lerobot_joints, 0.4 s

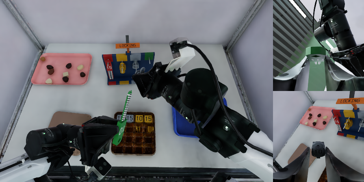R joints 44 66 63 -4 7 27, 292 -33 364, 80 59 -12, 50 -75 -43, 23. L joints -45 67 23 79 53 104, 129 21 379, -21 -91 35, 61 -41 -68, 26. Camera 27 -23 737, 49 1 -87, 1 -100 0
{"right_j1.pos": 43.5, "right_j2.pos": 66.3, "right_j3.pos": 63.2, "right_j4.pos": -4.3, "right_j5.pos": 7.1, "right_j6.pos": 27.2, "right_grip.pos": 25, "left_j1.pos": -45.1, "left_j2.pos": 67.1, "left_j3.pos": 22.8, "left_j4.pos": 79.0, "left_j5.pos": 53.2, "left_j6.pos": 104.0, "left_grip.pos": 28}

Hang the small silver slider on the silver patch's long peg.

{"right_j1.pos": 45.2, "right_j2.pos": 72.0, "right_j3.pos": 53.9, "right_j4.pos": 10.7, "right_j5.pos": 17.1, "right_j6.pos": 22.4, "right_grip.pos": 13, "left_j1.pos": -45.1, "left_j2.pos": 67.1, "left_j3.pos": 22.8, "left_j4.pos": 79.0, "left_j5.pos": 53.2, "left_j6.pos": 104.0, "left_grip.pos": 0}
